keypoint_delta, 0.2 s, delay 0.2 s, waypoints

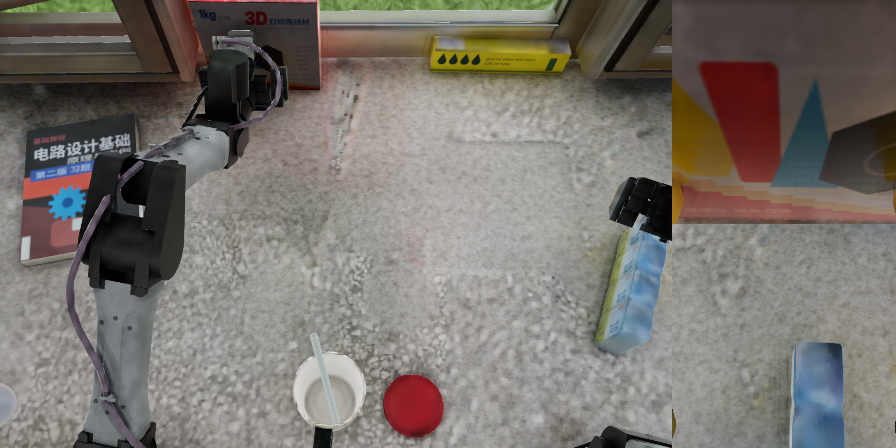R 447 633 330, 25 78 57, 92 -1 -39, 94. L -161 738 675, 3 39 92, 100 -2 -2, 93. Camera 800, 0 90 44, 100 0 0

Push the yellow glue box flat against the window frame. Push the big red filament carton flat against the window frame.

R503524469492512487499513479 L497525509499518494490511492
